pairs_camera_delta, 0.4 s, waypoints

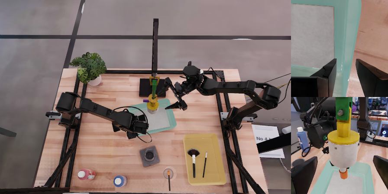R 86 20 874, -87 49 0, -45 -80 39, 79. L -83 143 1017, 6 6 100, -97 25 4, 27. Camera 1025, -1 -43 -90

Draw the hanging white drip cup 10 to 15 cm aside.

R: position x=+0 y=+0 z=+0 grip=+1 | L: position x=+0 y=+0 z=-12 rotation rx=+0.0 ry=+0.1 rz=+0.0 grip=+1
